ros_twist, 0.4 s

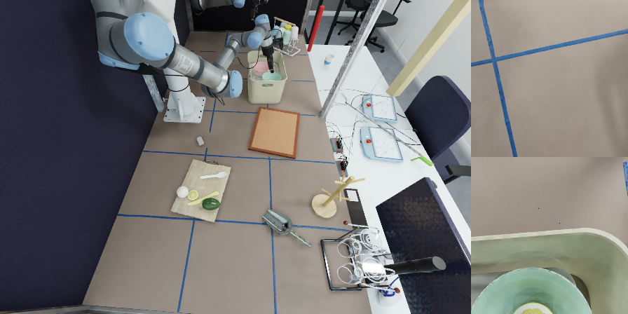R 600 163 244, 33 -1 -94, -3 -100 0, 70. L 467 690 317, 0 0 -100, -21 -98 0, 87. Camera 425 -1094 1037, -3 56 -83, 100 6 0

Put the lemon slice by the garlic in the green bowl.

right_twist: {linear: {x: -0.092, y: -0.245, z: 0.039}, angular: {x: -0.02, y: 0.07, z: -0.17}}
right_gripper: {position: 0.071}
left_twist: {linear: {x: 0.000, y: 0.000, z: 0.000}, angular: {x: 0.00, y: 0.00, z: 0.00}}
left_gripper: {position: 0.088}
